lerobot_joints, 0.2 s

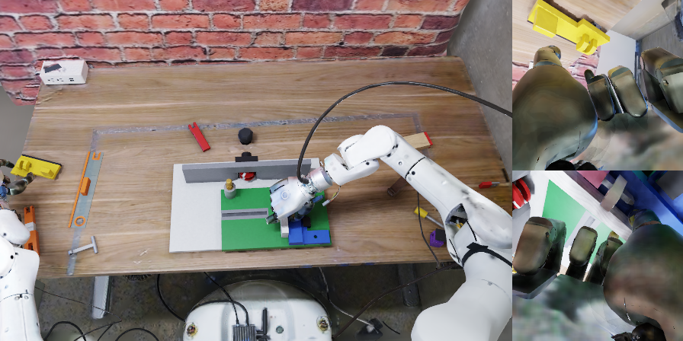R joints 2 -47 -70 -83 -61 66 -7, 429 -76 66, -24 4 -97, -1 -100 -4, 25, tips 42 -143 239, 43 -176 239, 32 -140 150, 53 -143 142, 67 -149 120. L joints 59 39 -14 -78 23 18 -2, 595 648 94, 67 -18 -72, 41 90 17, 47, tips -10 138 240, -9 196 238, 4 149 142, 22 154 132, 41 162 118. Camera 0 22 1123, 48 -2 -88, -5 -100 0
{"right_j1.pos": 2.0, "right_j2.pos": -47.4, "right_j3.pos": -70.1, "right_j4.pos": -82.8, "right_j5.pos": -61.1, "right_j6.pos": 66.3, "right_j7.pos": -6.7, "right_grip.pos": 26, "right_thumb_x.pos": 41.7, "right_thumb_y.pos": -142.9, "right_thumb_z.pos": 238.7, "right_index_x.pos": 43.2, "right_index_y.pos": -176.3, "right_index_z.pos": 238.7, "right_middle_x.pos": 31.6, "right_middle_y.pos": -140.3, "right_middle_z.pos": 150.0, "right_ring_x.pos": 53.2, "right_ring_y.pos": -143.4, "right_ring_z.pos": 142.3, "right_little_x.pos": 67.0, "right_little_y.pos": -149.2, "right_little_z.pos": 119.7, "left_j1.pos": 58.7, "left_j2.pos": 38.6, "left_j3.pos": -14.1, "left_j4.pos": -78.2, "left_j5.pos": 23.2, "left_j6.pos": 18.3, "left_j7.pos": -2.0, "left_grip.pos": 49, "left_thumb_x.pos": -9.8, "left_thumb_y.pos": 138.4, "left_thumb_z.pos": 240.3, "left_index_x.pos": -9.3, "left_index_y.pos": 196.1, "left_index_z.pos": 238.3, "left_middle_x.pos": 4.1, "left_middle_y.pos": 149.1, "left_middle_z.pos": 142.0, "left_ring_x.pos": 22.1, "left_ring_y.pos": 153.5, "left_ring_z.pos": 132.4, "left_little_x.pos": 40.8, "left_little_y.pos": 162.1, "left_little_z.pos": 118.0}

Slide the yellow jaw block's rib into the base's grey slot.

{"right_j1.pos": 2.0, "right_j2.pos": -47.4, "right_j3.pos": -70.1, "right_j4.pos": -82.8, "right_j5.pos": -61.1, "right_j6.pos": 66.3, "right_j7.pos": -6.7, "right_grip.pos": 28, "right_thumb_x.pos": 42.0, "right_thumb_y.pos": -143.8, "right_thumb_z.pos": 238.4, "right_index_x.pos": 43.2, "right_index_y.pos": -176.2, "right_index_z.pos": 238.7, "right_middle_x.pos": 31.6, "right_middle_y.pos": -140.3, "right_middle_z.pos": 150.0, "right_ring_x.pos": 53.2, "right_ring_y.pos": -143.4, "right_ring_z.pos": 142.3, "right_little_x.pos": 67.0, "right_little_y.pos": -149.2, "right_little_z.pos": 119.7, "left_j1.pos": 55.1, "left_j2.pos": 37.3, "left_j3.pos": -12.9, "left_j4.pos": -75.0, "left_j5.pos": 23.5, "left_j6.pos": 20.0, "left_j7.pos": -0.6, "left_grip.pos": 53, "left_thumb_x.pos": -9.7, "left_thumb_y.pos": 138.8, "left_thumb_z.pos": 240.2, "left_index_x.pos": -9.1, "left_index_y.pos": 195.5, "left_index_z.pos": 238.2, "left_middle_x.pos": 4.1, "left_middle_y.pos": 149.1, "left_middle_z.pos": 142.0, "left_ring_x.pos": 22.1, "left_ring_y.pos": 153.5, "left_ring_z.pos": 132.5, "left_little_x.pos": 40.8, "left_little_y.pos": 162.1, "left_little_z.pos": 118.0}
